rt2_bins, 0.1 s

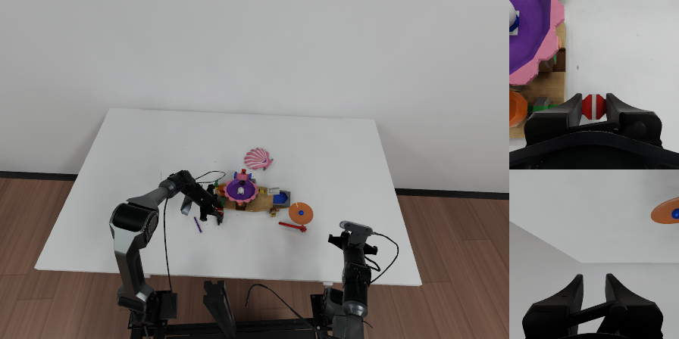R 207 -362 175, 77 -26 -58, 29 96 -5, 23. L 328 95 73, -6 -51 -86, -99 12 0, 25. Camera -156 -22 1053, 57 -2 -82, 1 -100 3

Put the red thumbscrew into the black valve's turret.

0 128 128 128 128 128 128 196 128 128 126 128 128 128 201
